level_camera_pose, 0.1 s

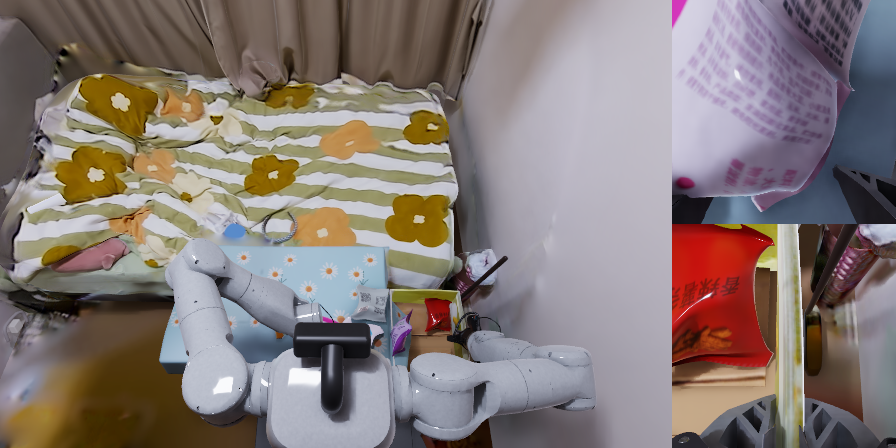R 431 1371 357, 1 91 43, 100 1 -3, 8. L -71 1290 316, 8 100 1, 13 0 -99, 61. Camera 1311, 0 86 50, 100 0 0
R608843339501591543600501497008 L482823329508600501513500401061

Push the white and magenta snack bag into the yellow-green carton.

R608843339501591542600501497000 L485823329508600501513500401062
